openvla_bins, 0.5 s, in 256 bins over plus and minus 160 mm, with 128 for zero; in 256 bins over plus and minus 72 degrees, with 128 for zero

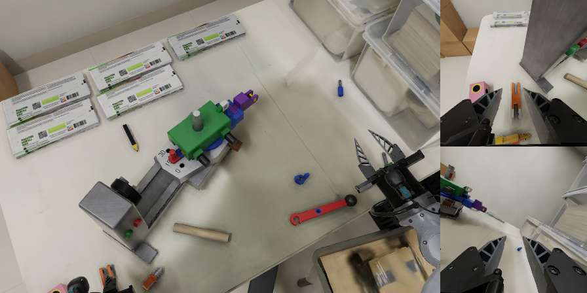R 303 -17 785, -42 -82 38, 80 -53 -27, 31. L -228 260 698, -25 -17 95, 92 -35 18, 38. Camera 809, 0 -46 -89

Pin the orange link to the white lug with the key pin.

160 166 134 110 121 151 92 130 131 130 128 128 127 121
